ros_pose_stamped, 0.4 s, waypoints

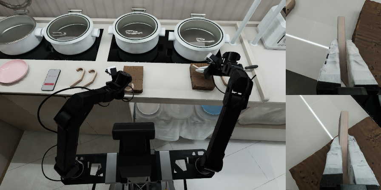R 506 -364 87, 55 63 -55, 75 -66 0, 10. L 448 120 95, 82 18 -54, 22 -97 2, 9. Camera -94 -30 834, 50 0 -86, -3 -100 -2
right_pose: {position: {x: 0.5061, y: -0.3637, z: 0.0870}, orientation: {x: -0.802, y: -0.360, z: -0.433, w: 0.196}}
right_gripper: {position: 0.0102}
left_pose: {position: {x: 0.4481, y: 0.1204, z: 0.0951}, orientation: {x: -0.871, y: -0.103, z: -0.479, w: 0.045}}
left_gripper: {position: 0.0095}

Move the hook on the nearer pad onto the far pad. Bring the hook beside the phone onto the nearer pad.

right_pose: {position: {x: 0.5094, y: -0.3805, z: 0.0886}, orientation: {x: -0.801, y: -0.361, z: -0.436, w: 0.195}}
right_gripper: {position: 0.0000}
left_pose: {position: {x: 0.4378, y: 0.0667, z: 0.0923}, orientation: {x: -0.868, y: -0.136, z: -0.473, w: 0.070}}
left_gripper: {position: 0.0000}
